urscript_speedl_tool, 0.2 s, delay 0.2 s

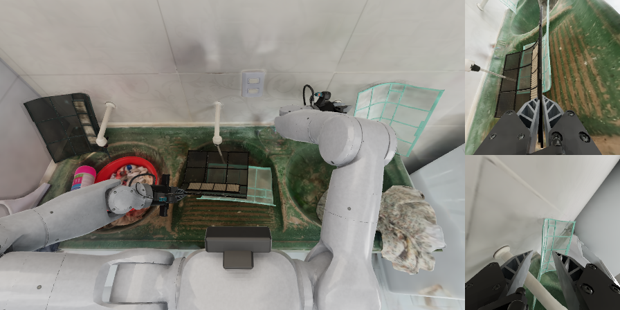R 404 632 563, 91 15 39, 41 -48 -77, 31. L -197 788 286, 61 73 32, -6 45 -89, 3. Camera 889, -2 87 49, 100 2 0

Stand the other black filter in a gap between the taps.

speedl(in_tool([0.000, 0.000, 0.000, 0.00, 0.00, 0.00]), a=5) # right
rq_move(156) # right
speedl(in_tool([-0.041, -0.007, -0.054, 0.00, 0.00, 0.00]), a=5) # left
rq_move(255) # left
